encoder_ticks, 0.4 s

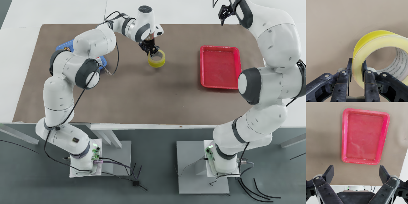R joints 0 1 0 -87 -1 85 0, 544 -403 373, -7 -1 -100, 3 -100 1, 89. L joints -28 30 -13 -88 4 118 -14, 572 20 94, -3 -3 -100, -39 -92 4, 18. Camera -248 -22 1151, 41 2 -91, 1 -100 -1
2052,2058,2044,1056,2042,3019,2043,89,1727,2389,1905,1050,2092,3386,1885,18

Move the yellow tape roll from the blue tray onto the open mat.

2052,2058,2044,1056,2042,3019,2043,89,1687,2460,1921,1093,2129,3420,1831,0
